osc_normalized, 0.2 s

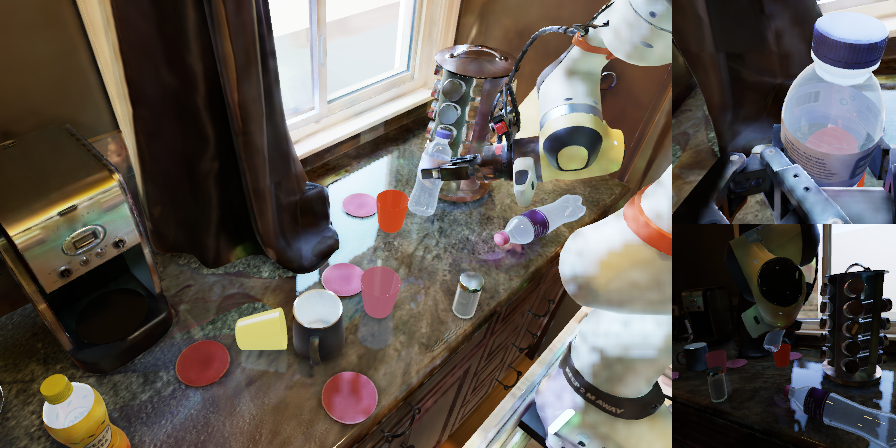R 455 -139 186, 83 45 -34, 33 -88 -35, 58. Camera -7 548 749, 55 -50 -66, -67 -74 0

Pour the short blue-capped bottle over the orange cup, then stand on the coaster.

[0.108, 0.166, -0.056, 0.502, 0.139, -0.109, 0.59]
